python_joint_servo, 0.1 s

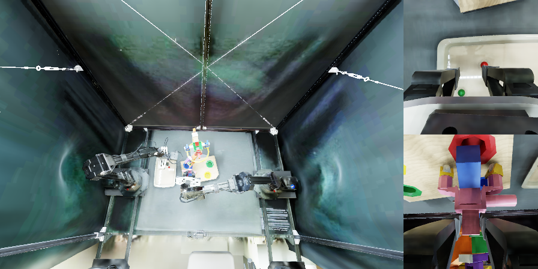R joints 10 48 -41 -44 94 -73, 55 74 118, 71 -4 -70, 7 100 2, 19. L joints 35 -13 50 -12 42 44, 136 237 62, -1 -25 -97, -100 1 1, 29. Camera -218 19 1240, 44 -2 -90, 1 -100 2
right.servo_j([0.180, 0.832, -0.713, -0.761, 1.649, -1.277])
right.gripper.move(0.019)
left.servo_j([0.618, -0.221, 0.872, -0.215, 0.725, 0.762])
left.gripper.move(0.029)

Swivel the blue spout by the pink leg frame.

right.servo_j([0.180, 0.832, -0.713, -0.761, 1.650, -1.274])
right.gripper.move(0.000)
left.gripper.move(0.030)
